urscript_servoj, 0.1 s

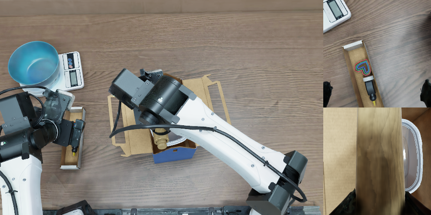R joints 55 107 110 -80 14 43, 267 39 237, 33 5 -94, 16 -99 0, 36. L joints 19 64 54 -53 18 33, 264 284 189, 51 -15 -84, -31 -95 -3, 82. Camera 26 22 900, 36 0 -93, -2 -100 -1
servoj([0.9558, 1.8619, 1.9201, -1.3975, 0.2478, 0.7458]) # right
rq_move(154) # right
servoj([0.3254, 1.1084, 0.9457, -0.9308, 0.3074, 0.5704]) # left
rq_move(25) # left

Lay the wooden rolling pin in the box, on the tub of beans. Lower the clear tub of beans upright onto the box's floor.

servoj([0.9513, 1.8696, 1.9391, -1.3984, 0.2720, 0.7640]) # right
rq_move(185) # right
servoj([0.3632, 1.0855, 0.8055, -0.8191, 0.2922, 0.5006]) # left
